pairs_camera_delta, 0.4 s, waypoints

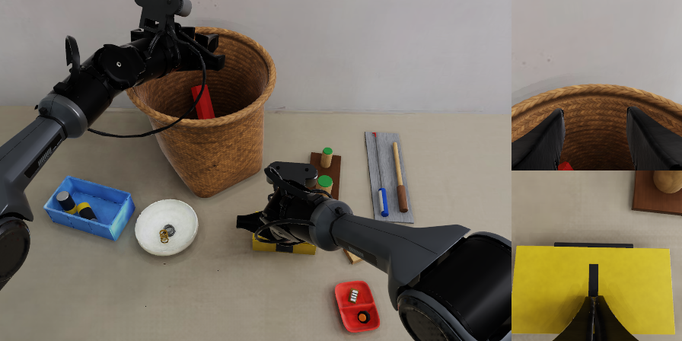R 54 107 767, 4 26 96, 100 7 -6, 0. L -91 -222 720, 46 -47 76, 88 36 -32, 42. Camera 723, 0 -63 -78

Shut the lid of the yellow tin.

R: position x=-2 y=+6 z=+3 rotation rx=+0.3 ry=+0.1 rz=-0.1 | L: position x=+0 y=+0 z=+0 rotation rx=+0.1 ry=-0.1 rz=+0.2 grip=+1
